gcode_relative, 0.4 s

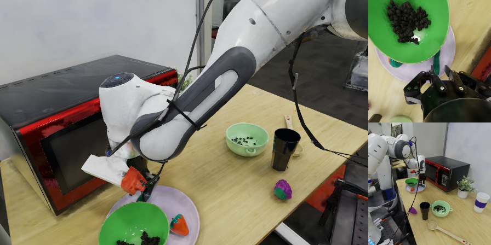R 644 295 41, 1 0 -100, 99 15 1, 41. Camera 270 579 565, 50 -68 -54, -81 -58 -2

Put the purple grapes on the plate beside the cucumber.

G91 G1 X-76.6 Y-70.3 Z15.6 A-0.1 B-0.1 C2.4 S69.7
